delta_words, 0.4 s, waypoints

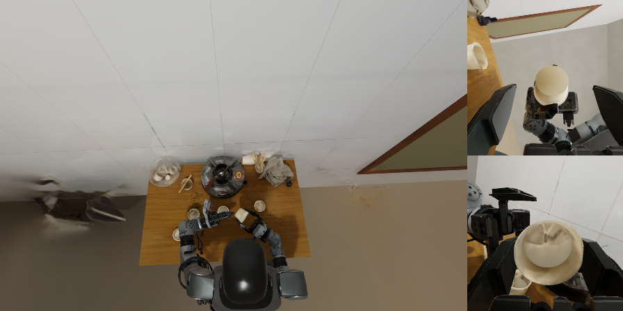R 30 1003 182, -80 -23 56, 60 -25 76, 53. L -21 1008 191, 94 -21 28, -15 -97 -20, 82. Camera 1166, -1 91 42, 100 1 0

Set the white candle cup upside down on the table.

R left 2 up 2 near 2 tipaway 0 close 26 L right 51 up 8 near 9 cw 1
